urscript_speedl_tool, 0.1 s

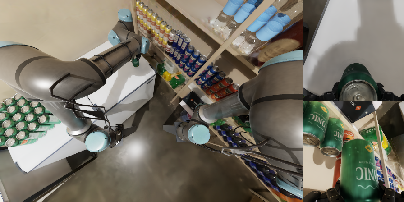R 660 583 100, -8 53 84, -100 0 -9, 63. L -134 635 566, 0 100 0, -90 0 45, 63. Camera 757, 2 97 26, 100 -2 0

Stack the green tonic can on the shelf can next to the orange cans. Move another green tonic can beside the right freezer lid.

speedl(in_tool([-0.026, -0.066, 0.043, 0.00, 0.00, 0.00]), a=5) # right
rq_move(188) # right
speedl(in_tool([0.001, 0.001, 0.021, 0.00, 0.00, 0.00]), a=5) # left
rq_move(188) # left
